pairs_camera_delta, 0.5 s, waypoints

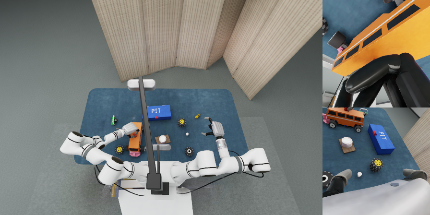R 313 136 1111, -72 -9 69, 25 -96 13, 98, tips -5 66 147, -11 154 152, -14 79 81, -30 80 71, -46 83 61. L -210 222 1223, 32 68 66, 67 -65 35, 9, tips -2 95 116, 21 108 143, 18 80 81, 34 81 71, 54 79 71. Camera 1288, -1 -48 -88

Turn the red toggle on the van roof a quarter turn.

L: position x=-3 y=-2 z=+1 rotation rx=+1.9 ry=+10.4 rz=+20.8 grip=-9 thumb thumb_x=+0 thumb_y=+0 thumb_z=+0 index index_x=+0 index_y=+0 index_z=+0
